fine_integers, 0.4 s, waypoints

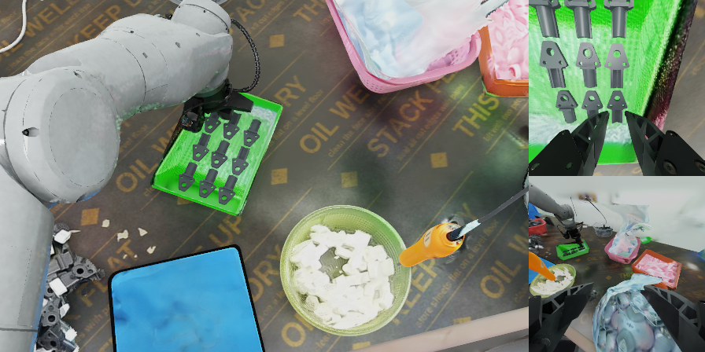R 257 -508 298, 71 40 -58, 51 -86 3, 79. L 540 25 19, 14 -3 -99, 43 90 4, 24. Camera 92 -20 824, 37 -3 -93, -9 -100 0
25719,-50782,29765,-25113,-7100,-13150,7880,53993,2546,1930,6690,29267,77,2402

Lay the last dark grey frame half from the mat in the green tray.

25719,-50782,29765,-25113,-7100,-13150,7880,53993,2546,5930,6550,29279,66,2395
